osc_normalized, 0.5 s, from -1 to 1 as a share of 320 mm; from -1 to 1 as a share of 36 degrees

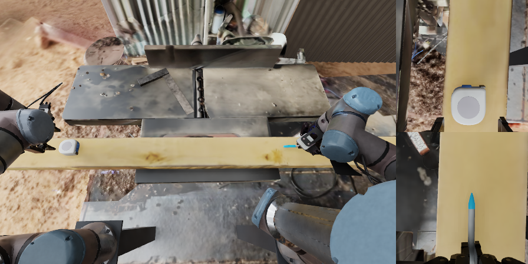R 339 -421 61, 1 1 -100, -100 -2 -1, 9. L 344 508 133, 0 0 -100, -100 -5 0, 66. Camera 69 6 752, 44 -2 -90, -2 -100 1

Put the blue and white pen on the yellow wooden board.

[0.002, 0.000, -0.026, -0.008, 0.003, 0.004, 0.00, 0.000, 0.000, 0.000, 0.000, 0.000, 0.000, -0.50]
